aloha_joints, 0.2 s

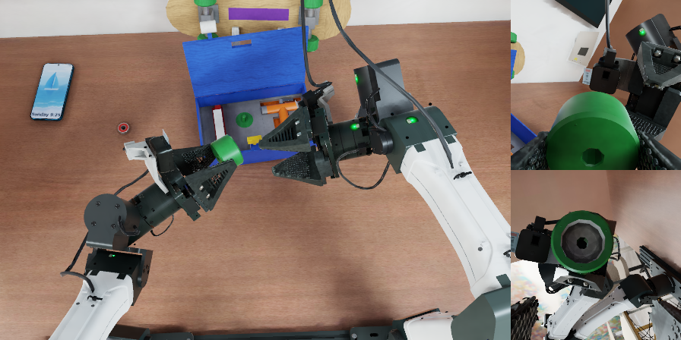R joints 14 89 76 -46 -73 44, 282 -10 289, -8 96 -27, -19 -28 -94, 70. L joints -10 65 21 52 46 -35, 288 75 278, 55 -83 11, -76 -44 48, 52. Camera 23 20 891, 37 0 -93, -3 -100 -1
[-0.170, 1.127, 0.363, 0.906, 0.805, -0.609, 0.57, 0.245, 1.553, 1.318, -0.810, -1.266, 0.764, 0.77]

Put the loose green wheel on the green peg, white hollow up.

[-0.185, 1.119, 0.351, 0.922, 0.776, -0.646, 0.12, 0.246, 1.574, 1.351, -0.733, -1.263, 1.066, 0.80]
